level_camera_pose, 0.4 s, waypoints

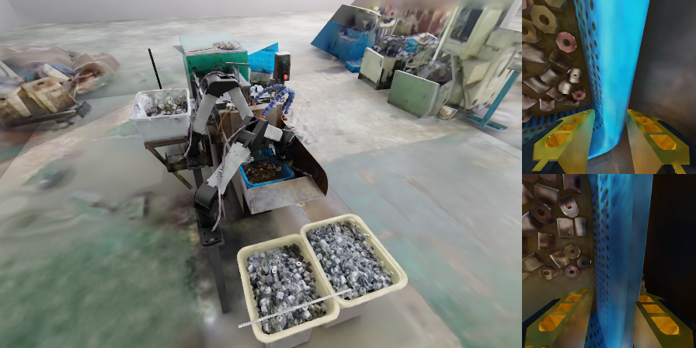R 118 831 1067, 16 96 25, 91 -24 33, 39. L -123 820 1102, -31 95 2, -91 -29 -31, 38. Camera 1490, 0 64 77, 100 0 0
R530708517516596525591476533039 L469705526469595502409471469038

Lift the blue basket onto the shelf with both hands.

R530707518517595526591474532038
